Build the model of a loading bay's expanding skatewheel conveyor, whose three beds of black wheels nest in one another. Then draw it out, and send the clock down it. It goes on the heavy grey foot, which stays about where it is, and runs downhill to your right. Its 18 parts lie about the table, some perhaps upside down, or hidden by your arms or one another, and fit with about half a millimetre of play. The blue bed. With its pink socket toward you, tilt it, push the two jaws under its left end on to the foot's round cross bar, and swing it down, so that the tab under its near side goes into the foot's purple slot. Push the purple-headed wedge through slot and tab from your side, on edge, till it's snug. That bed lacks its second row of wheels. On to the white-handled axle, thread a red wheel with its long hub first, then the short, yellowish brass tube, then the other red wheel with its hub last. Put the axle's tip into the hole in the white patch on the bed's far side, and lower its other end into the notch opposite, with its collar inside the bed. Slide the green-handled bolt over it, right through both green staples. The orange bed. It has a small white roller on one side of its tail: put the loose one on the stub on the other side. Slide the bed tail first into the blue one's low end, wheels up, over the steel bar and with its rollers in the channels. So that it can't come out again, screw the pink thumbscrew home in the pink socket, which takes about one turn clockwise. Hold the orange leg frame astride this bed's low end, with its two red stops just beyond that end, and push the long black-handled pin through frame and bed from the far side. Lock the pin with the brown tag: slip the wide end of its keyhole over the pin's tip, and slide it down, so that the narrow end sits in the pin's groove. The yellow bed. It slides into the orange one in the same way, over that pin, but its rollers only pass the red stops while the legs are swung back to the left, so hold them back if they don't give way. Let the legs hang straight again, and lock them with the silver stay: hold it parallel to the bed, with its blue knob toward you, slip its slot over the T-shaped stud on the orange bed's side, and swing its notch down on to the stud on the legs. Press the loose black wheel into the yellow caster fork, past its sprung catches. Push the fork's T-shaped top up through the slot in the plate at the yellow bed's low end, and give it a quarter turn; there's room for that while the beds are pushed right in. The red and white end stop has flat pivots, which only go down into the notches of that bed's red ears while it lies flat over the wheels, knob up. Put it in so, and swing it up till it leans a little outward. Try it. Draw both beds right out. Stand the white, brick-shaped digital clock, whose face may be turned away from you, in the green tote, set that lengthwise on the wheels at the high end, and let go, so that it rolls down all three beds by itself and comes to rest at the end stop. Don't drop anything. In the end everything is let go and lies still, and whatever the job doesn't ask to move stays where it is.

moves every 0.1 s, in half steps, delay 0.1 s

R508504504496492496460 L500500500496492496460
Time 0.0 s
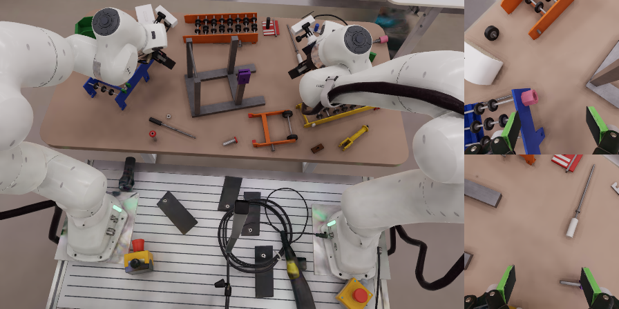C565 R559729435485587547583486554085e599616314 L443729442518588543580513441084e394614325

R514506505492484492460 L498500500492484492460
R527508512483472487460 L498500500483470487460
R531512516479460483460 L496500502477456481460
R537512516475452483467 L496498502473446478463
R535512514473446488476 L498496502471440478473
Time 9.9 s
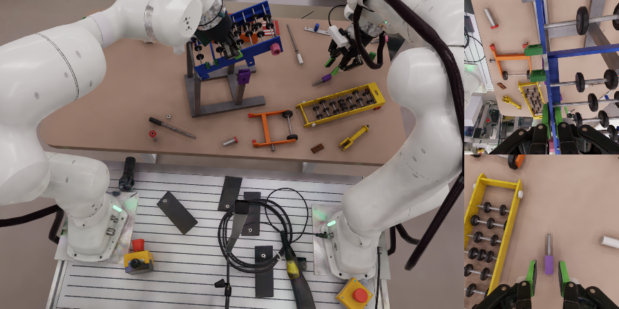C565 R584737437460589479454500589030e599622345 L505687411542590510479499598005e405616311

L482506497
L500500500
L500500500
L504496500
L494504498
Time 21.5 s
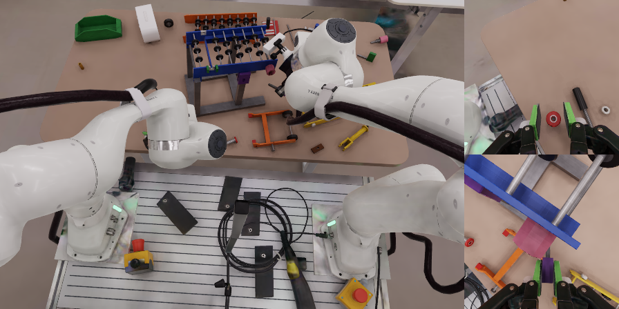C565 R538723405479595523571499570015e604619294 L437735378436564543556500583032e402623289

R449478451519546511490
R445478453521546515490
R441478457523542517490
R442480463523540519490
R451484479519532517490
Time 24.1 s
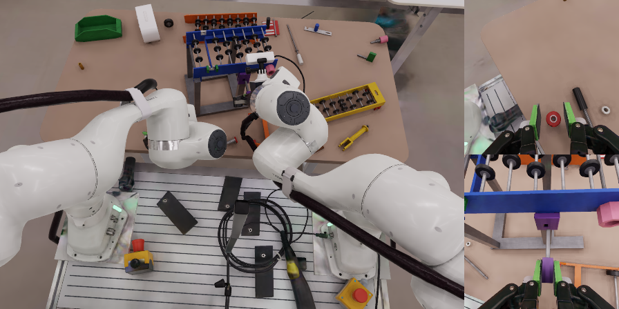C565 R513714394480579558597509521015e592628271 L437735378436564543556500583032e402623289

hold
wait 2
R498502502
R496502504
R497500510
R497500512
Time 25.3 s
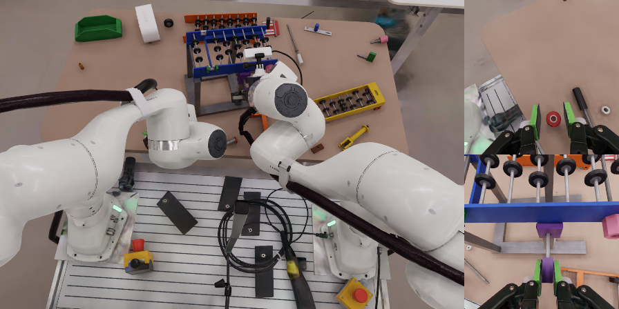C565 R512714398480579558597509521015e590626275 L437735378436564543556500583032e402623289

R497502514
R497502516504500500490
R497500516504500500490
R497500514
R497500510504500502490
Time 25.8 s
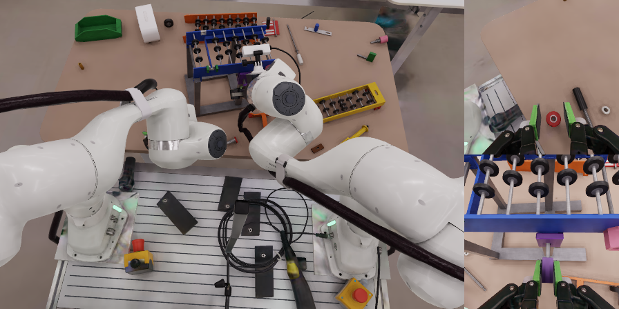C565 R511714401480578560597508522015e587625277 L437735378436564543556500583032e402623289

R498500506
hold
hold
hold
R500498500500502500516
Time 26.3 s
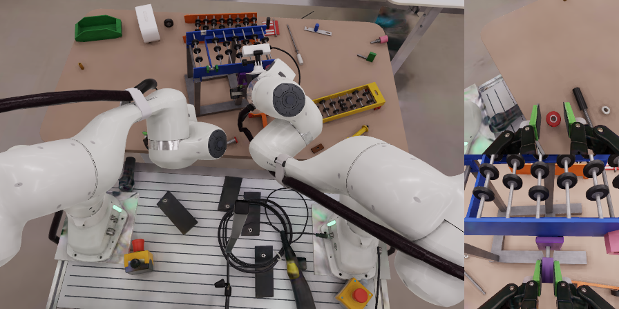C565 R511715402479577561597508522015e586625278 L437735378436564543556500583032e402623289

R500498500500500500516
R500498500500500500516
R502500500500500500508
R504502492
R503502484
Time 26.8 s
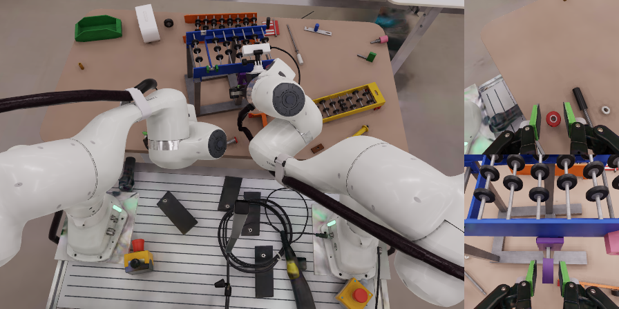C565 R511714402479577561597509522031e586625277 L437735378436564543556500583032e402623289

R508504467
R511506455
R510506461
R507504474
R504502492498500500470
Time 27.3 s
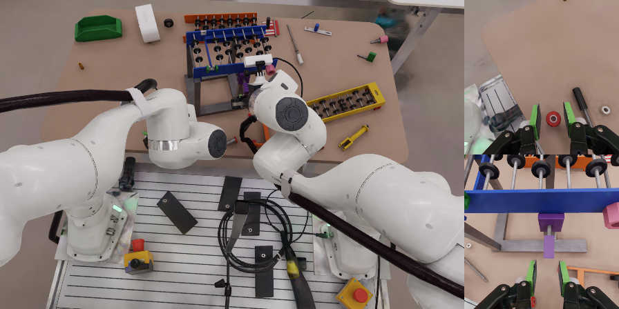C565 R512715394479576561597508522031e591628271 L437735378436564543556500583032e402623289

R504502498498500500470
R502500500498500500473
R500502500500500500482
R498502502500500500491
R498500506
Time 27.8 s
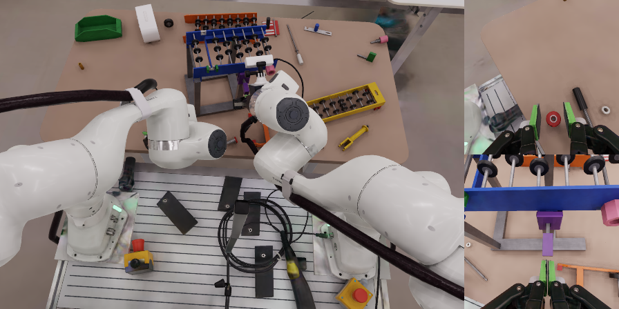C565 R512715394480577561597509522000e591628271 L437735378436564543556500583032e402623289

R499500510
R497502510
R497502510
R497502510
R496500508
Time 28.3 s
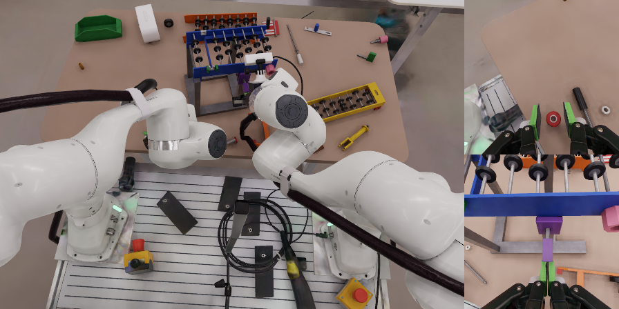C565 R512715396480577561597509522000e590627272 L437735378436564543556500583032e402623289

R498502508
R499500510
R499500510
R499498512
R499498510
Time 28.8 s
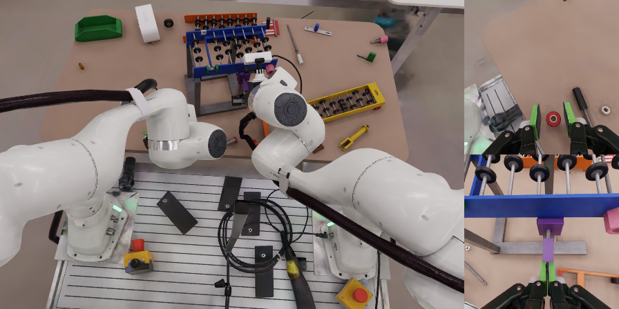C565 R512716397480577561597509522000e589627273 L437735378436564543556500583032e402623289

R500498504
R500500500
R504500492
R505500484e507514476
R505500484e505514476
R501500490
hold
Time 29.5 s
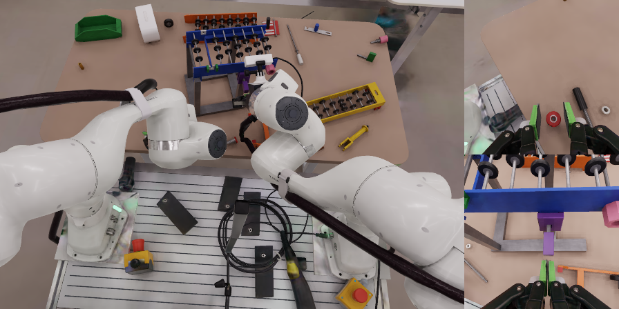C565 R512715395480576561597509522000e590629270 L437735378436564543556500583032e402623289

hold
hold
R502496496
R504490492
R517480487498500498500
R531476486496498498500
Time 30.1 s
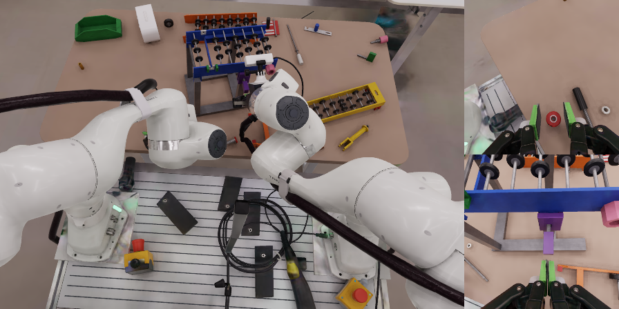C565 R513714394480577561597508522000e591629269 L437735378436564543556500583032e402623289

R558482503492498496500
R577492520490496497500
R597502549490496495523
R602510562488496495523
R599524577488496493523
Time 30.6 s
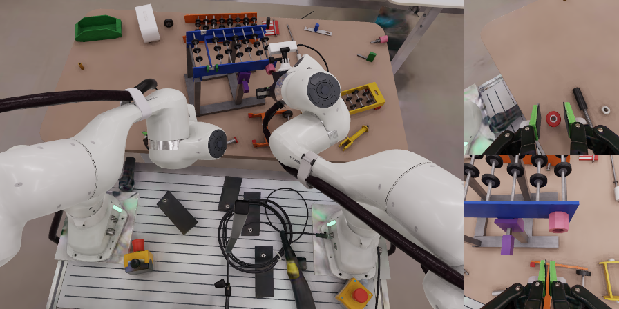C565 R534712402482583553597506523012e598628272 L437735378436564543556500583032e402623289

R589528587488496493515
R576534596490496495506
R566538600492498494500
R552544607492500494500
R542546612492500494500
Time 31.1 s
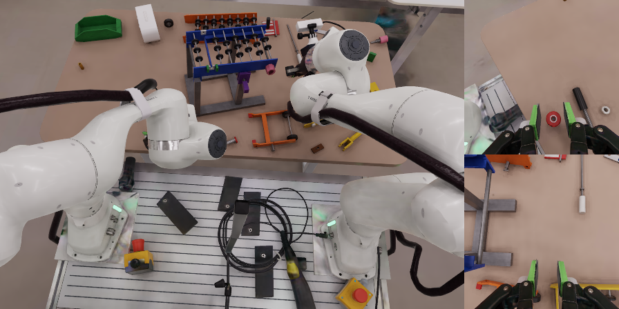C565 R555722427486589544597503524026e595619298 L437735378436564543556500583032e402623289

R530544612494500496500
R526544607494500496500
R517538591496502496500
R513532581496502496500
R508524562498502496500
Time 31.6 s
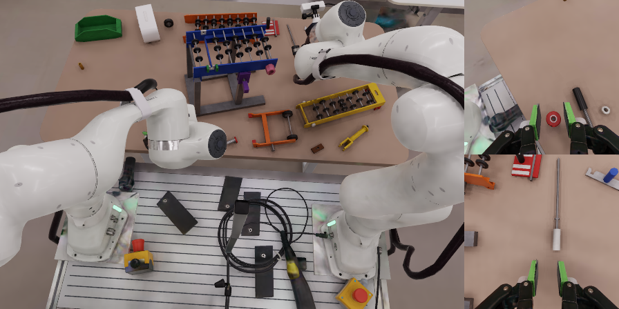C565 R562733453490591540597501523026e594618329 L437735378436564543556500583032e402623289

R505520548498502498500
R504512530
R501508520498502498500
R500504508
hold
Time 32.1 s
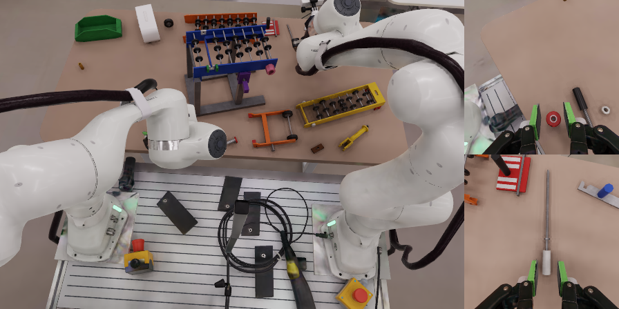C565 R563737460491592538598500521026e596620340 L437735378436564543556500583032e402623289

hold
hold
R496510500 L500512500
R496522500 L500524500
R496540502 L502544502
R498552502500504500500 L502554504
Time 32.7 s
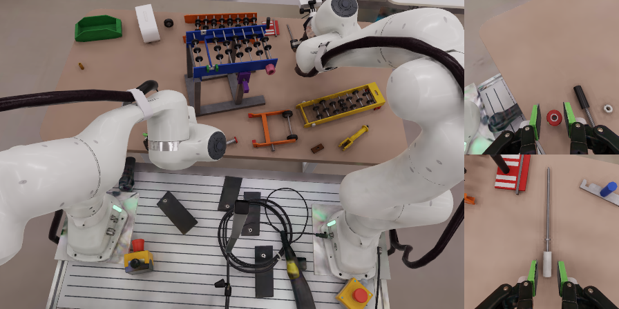C565 R563741460492592538598500521026e596622343 L437740377436564543556500583032e405622291

R496546502 L502550504
R496536502 L502540502
R498520504 L504526502
R500516504 L504518500
R498506502 L502508502
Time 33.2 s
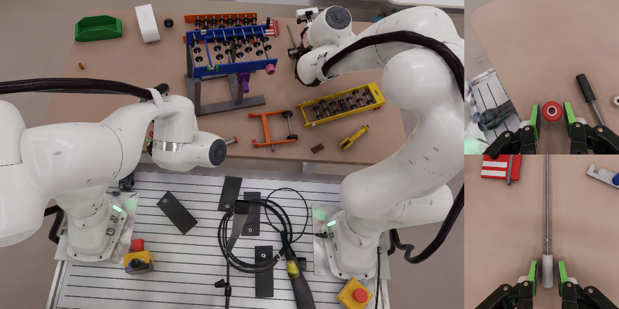C565 R563750460492592538598500520026e596624349 L437749378436564543556500583032e412620299

L502504500
R498498500502500500474 L502502500500500500468
R500498500502500500474 L502502500500500500468
R500500500500500500477 L502502500500500498471
R500500500500500500486 L502502500500500498481
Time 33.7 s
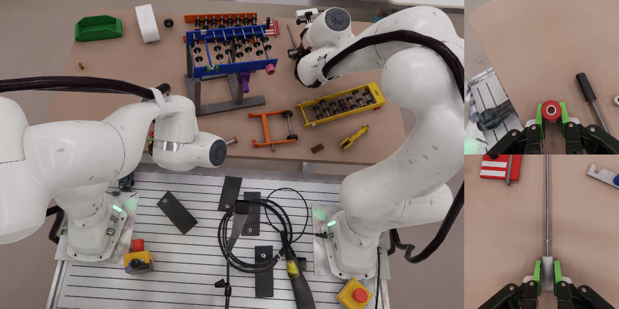C565 R563750461492592539598500520014e596625350 L437749378436564543556500583012e412620300

R500500500500500500486 L502502500500500500489
R500500500500500500486 L500502498500500500489
L500502498500500500489
L500502500
L500502500
R500490500 L500494498
R500482500 L500486498
R501462486498498498490 L506468500498500496490
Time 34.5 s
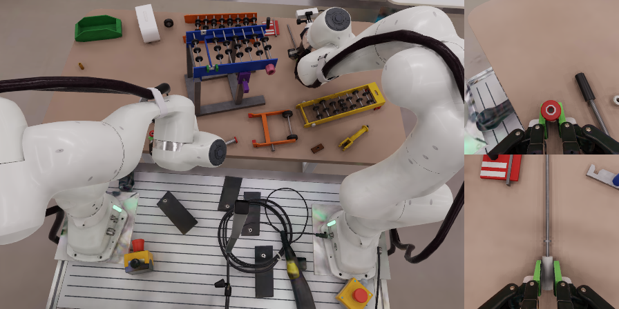C565 R563749461492592539598500520014e596624348 L437748378437564543556500583012e411620299

R504450472494494498490 L512456499497498490490
R509440439488488497490 L528448500493496478490
R513436415484482497490 L542448500490494469490
R516434389478474501490 L560444503484490459490
R517434379474468505490 L568442504481490455490
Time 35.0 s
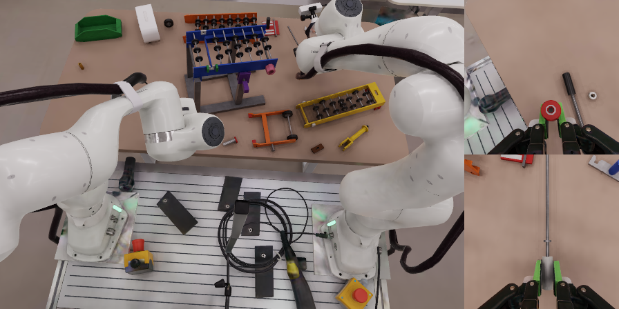C565 R565734444491596527594500533014e595618328 L447735379452580536551492586012e399622290

R521436377473460516490 L579438508479490453490
R525438378475456521490 L585436507481488453490
R531440380482452529490 L593434509479486455490
R531440380486450531490 L597432510477486455490
R525438382494448536490 L603434512473486455490
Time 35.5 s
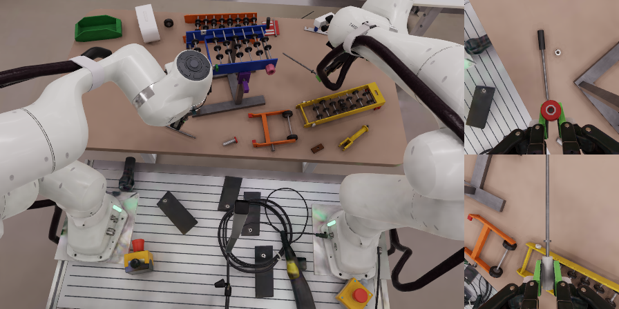C565 R572718412467594498570526566014e597617300 L470717381489598516536489593012e392620293

R526436386500446538490 L605432516472486458490
R508434395506448538490 L609434518472486460490
R495434404510450535490 L611434518470484460490
R478442429512458529490 L609436520470484462490
R475452443511466525490e536518460 L605438522470486464490
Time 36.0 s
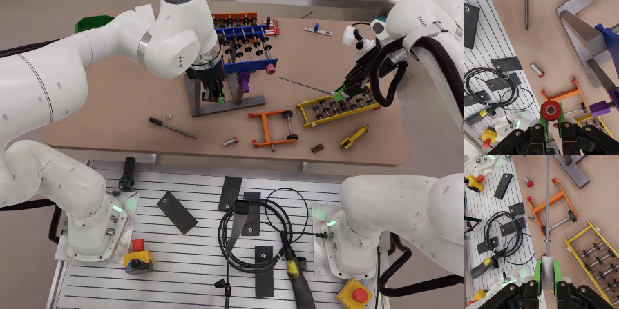C565 R574701386443580481521536591014e603622284 L498699386527596492519503598012e396616308

R476472469507480516490e527512478 L591448519474488469490
R483484483504490508490 L579458516479490475490
R492494494 L560474507485494485490
R494496496 L550488503489496491490
L538500500496496496490
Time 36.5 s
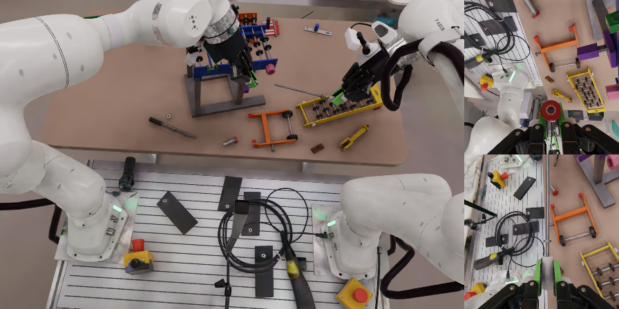C565 R570697382440577478509534594014e607624279 L517690390547586479513517598012e401614321

L534504498
L524504495
L516504499
L508502504
L504502502
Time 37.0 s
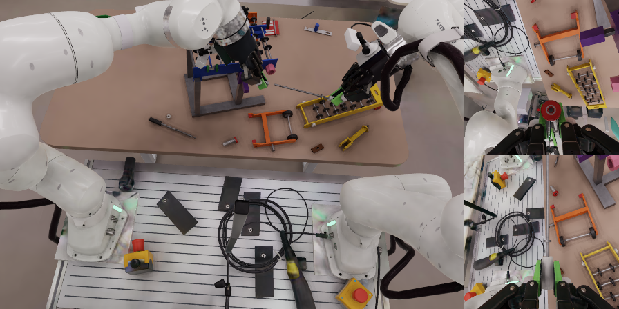C565 R570697382439577478509534594014e607624279 L522690389548585479513517598012e403614324

hold
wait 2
L504500502
L508500504
L506498504
hold
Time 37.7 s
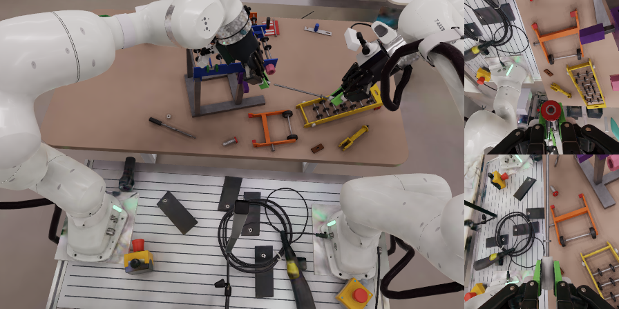C565 R570697381439577478509534594014e607624279 L524690389547586479512517598012e403614325

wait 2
L502500500
L506500500
L510502499
L512504499
L514504499
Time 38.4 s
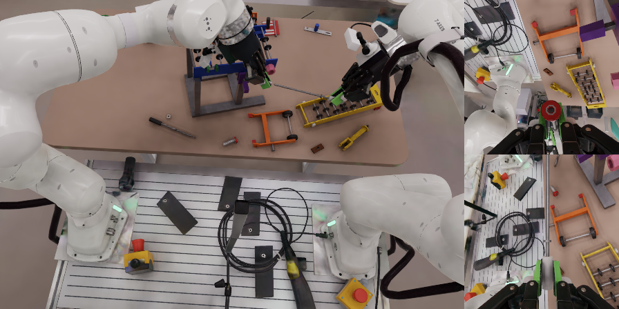C565 R570697381439577478509534594014e607624279 L525690389547586479512517598012e404614325

L514502499
L514502499
L514504499
L516504499
L516502497
